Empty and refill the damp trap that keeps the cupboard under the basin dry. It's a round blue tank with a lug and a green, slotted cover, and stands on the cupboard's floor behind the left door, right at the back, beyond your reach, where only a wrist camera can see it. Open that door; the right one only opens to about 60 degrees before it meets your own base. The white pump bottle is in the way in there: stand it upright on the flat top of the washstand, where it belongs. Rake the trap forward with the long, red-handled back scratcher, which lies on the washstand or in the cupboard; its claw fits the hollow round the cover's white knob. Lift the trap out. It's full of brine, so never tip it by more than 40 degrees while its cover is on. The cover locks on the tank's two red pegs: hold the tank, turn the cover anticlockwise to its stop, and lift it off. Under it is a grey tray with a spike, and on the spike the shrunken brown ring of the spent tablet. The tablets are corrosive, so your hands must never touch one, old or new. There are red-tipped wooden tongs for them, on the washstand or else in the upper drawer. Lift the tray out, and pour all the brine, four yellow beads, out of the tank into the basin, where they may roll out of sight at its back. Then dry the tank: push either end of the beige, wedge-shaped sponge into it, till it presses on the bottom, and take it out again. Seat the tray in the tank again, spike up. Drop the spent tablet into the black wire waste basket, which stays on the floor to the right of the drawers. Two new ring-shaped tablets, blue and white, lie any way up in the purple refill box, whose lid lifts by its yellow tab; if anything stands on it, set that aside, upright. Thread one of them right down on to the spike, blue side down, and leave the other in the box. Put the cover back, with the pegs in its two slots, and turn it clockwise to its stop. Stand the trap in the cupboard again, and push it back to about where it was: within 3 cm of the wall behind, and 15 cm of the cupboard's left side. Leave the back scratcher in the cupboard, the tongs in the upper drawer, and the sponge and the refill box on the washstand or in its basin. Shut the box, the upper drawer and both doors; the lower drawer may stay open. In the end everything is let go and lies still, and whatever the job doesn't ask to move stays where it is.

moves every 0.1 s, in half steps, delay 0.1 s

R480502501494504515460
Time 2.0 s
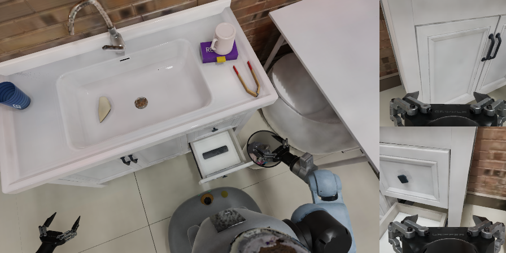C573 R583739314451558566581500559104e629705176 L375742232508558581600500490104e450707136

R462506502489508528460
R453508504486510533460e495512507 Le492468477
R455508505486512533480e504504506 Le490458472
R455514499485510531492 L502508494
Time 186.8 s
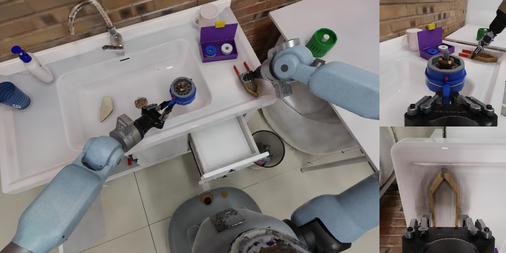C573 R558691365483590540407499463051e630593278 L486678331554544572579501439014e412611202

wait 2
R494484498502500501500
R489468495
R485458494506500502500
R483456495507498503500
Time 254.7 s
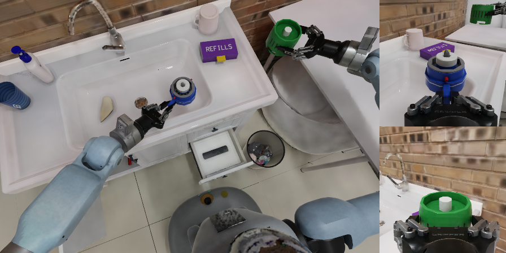C573 R575649381418526551553499585093e669646260 L486678331554544571579501439014e412611202

R457492478501490503490
R446494474500488500490
R432490466500486500490
R456486476502490501490
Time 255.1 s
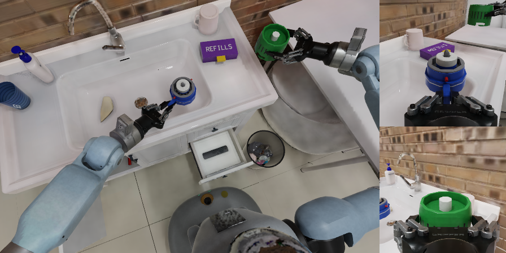C573 R564648375414527544546500589093e667654265 L486678331554544571579501439014e412611202

R456486476501490503490
R446490474500488500490
R432488466500484500490
R455490477500490500490
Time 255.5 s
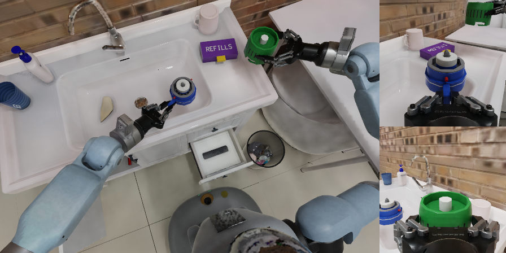C573 R554646370411526537538499592093e664664272 L486678331554544571579501439014e412611202

R457492478500490500490e488502519
R444492473500488500490e485502526
R432492466500486500490
R455496477500490500490
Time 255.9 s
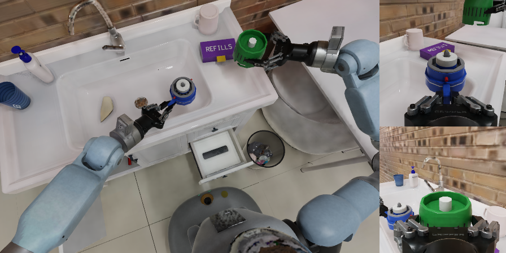C573 R544644365408526530531500595093e660667278 L486678331554544571579501439014e412611202

R457494478500490500490
R446494474500488500490e482498527
R434492466500486500490e478494532
R456496480501492498490
